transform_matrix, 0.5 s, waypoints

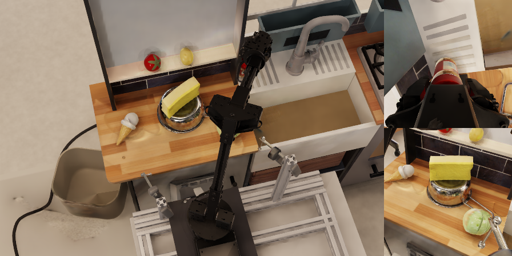R 383 -192 88, 27 2 -96, -93 25 -26, 48. Camera -360 126 1360, 42 -9 -90, -22 -98 0
matrix: -0.237 -0.932 0.274 0.383 -0.967 0.252 0.023 -0.192 -0.091 -0.259 -0.962 0.088; gripper: 0.048

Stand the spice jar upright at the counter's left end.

matrix: -0.228 -0.934 0.277 0.384 -0.970 0.242 0.018 -0.194 -0.084 -0.264 -0.961 0.087; gripper: 0.049
